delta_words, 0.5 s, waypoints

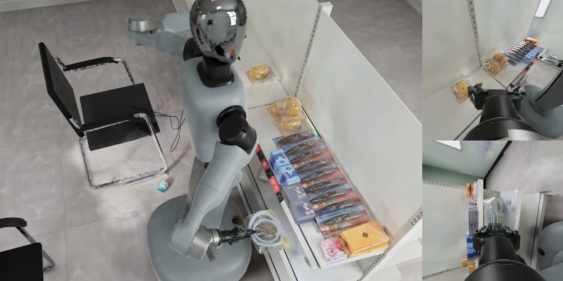R 181 1460 733, 88 37 29, -35 93 -12, 17. L 128 1220 1550, 66 67 -34, -46 1 -89, 102. Camera 1432, 0 76 65, 100 0 0

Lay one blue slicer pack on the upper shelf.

R right 7 up 142 away 24 tipaway 1 ccw 3 tipright 3 close 7 L right 0
